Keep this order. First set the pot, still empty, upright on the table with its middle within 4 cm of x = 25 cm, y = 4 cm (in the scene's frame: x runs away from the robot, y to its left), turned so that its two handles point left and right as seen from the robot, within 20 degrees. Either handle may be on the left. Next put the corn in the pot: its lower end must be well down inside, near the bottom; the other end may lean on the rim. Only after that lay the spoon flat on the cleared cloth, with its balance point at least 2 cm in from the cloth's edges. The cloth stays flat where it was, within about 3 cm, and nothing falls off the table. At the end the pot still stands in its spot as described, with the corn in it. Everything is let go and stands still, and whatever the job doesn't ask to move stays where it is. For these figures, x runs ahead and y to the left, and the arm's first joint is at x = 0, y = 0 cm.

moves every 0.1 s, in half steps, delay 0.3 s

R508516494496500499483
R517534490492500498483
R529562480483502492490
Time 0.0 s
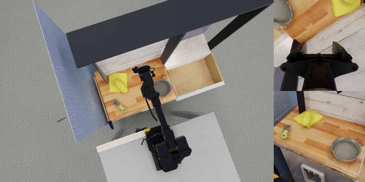C585 R510691289497594533403488523053

R539582472474502490500
R551598467466502486500
R557606466463502483500
R550598471469500484500
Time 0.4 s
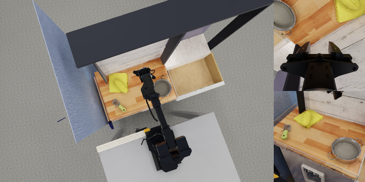C585 R513700285500597525403494523037

R543584473474502488500
R534562479481502493500
R524544485488502497500
R516524494494502499500
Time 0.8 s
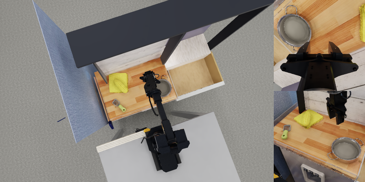C585 R522720279511599503403510523037

R509512496
R507508497
R507506497
R507506497
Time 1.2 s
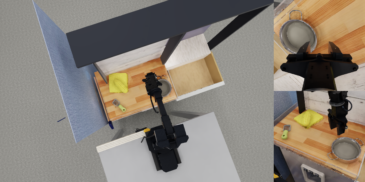C585 R524724278512599500403512522037

R507508497
R504504499
hold
hold
hold
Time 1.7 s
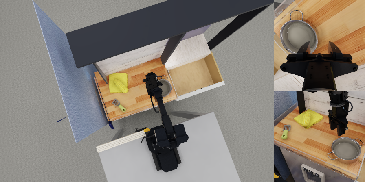C585 R525724278512599500403512523037

hold
R505516497
R510530494
R513538491
R510536494
R507530496
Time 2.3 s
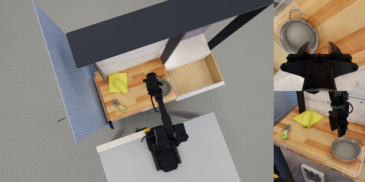C585 R526727278512599500403512523037

R505526497
R504520499
R502514499
R502506500
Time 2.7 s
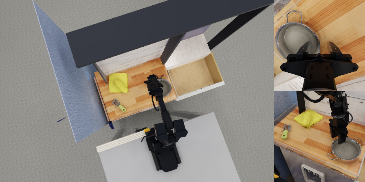C585 R527733277512599500403512523037

hold
hold
hold
R500500500500500500464
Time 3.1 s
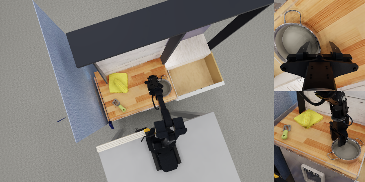C585 R528735277512599499403512523037

R500500498500500500464
R500500500500500498479
R498502500500500500495
R498500500500500500495
R499500498500500500495
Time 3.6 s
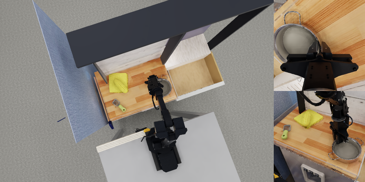C585 R528735277513599500403512523007

R500482500
R500464500
R498458501
R497454505
R497470503
R497482505
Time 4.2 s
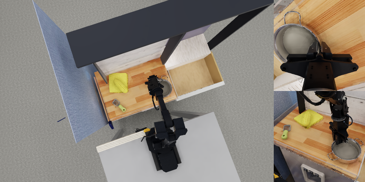C585 R528733276514599497404514522006

R496488507
R499490506
R497490505
R496488507
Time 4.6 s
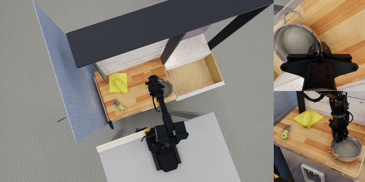C585 R529730275514599497403515522006

R499490506
R500496502
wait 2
R481498495500514500495
R461498493500528500495
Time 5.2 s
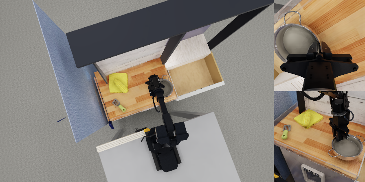C585 R529729276514599498403514522006

R445500491500546500495
R431502490500556500495
R437504487498558501495
R443504489500560502495
R446510483498562500495
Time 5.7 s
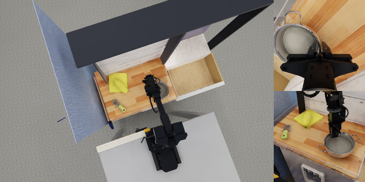C585 R520727275513599496416513553006

R445512479496562501495
R451522480498550501495
R461532481498540500495
R475536484496522501495
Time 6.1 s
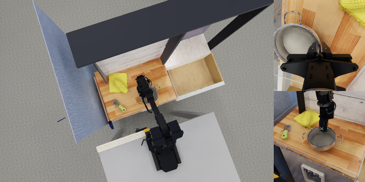C585 R509728272507599491454512588006

R486538489496508501495
R495532495
R497526493
R497518493
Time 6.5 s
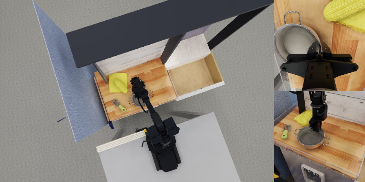C585 R504732271505599490466511594006

R498512491
R498510491
R498512491
R498510491
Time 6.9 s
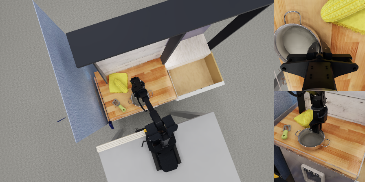C585 R504734271505599490467511594006

R498510491
R499508494
R499504498
hold
hold
